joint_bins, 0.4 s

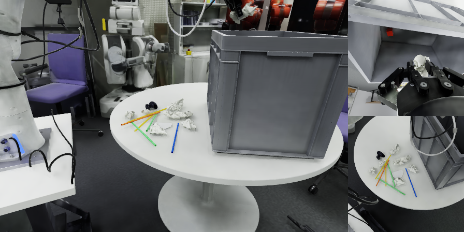R joints -6 23 -5 -74 1 129 12, 798 -141 488, 52 -10 -85, 34 93 10, 34. Camera 223 -810 458, 39 83 -41, 91 -42 0

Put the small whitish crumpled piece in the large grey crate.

124 155 128 166 131 117 125 0
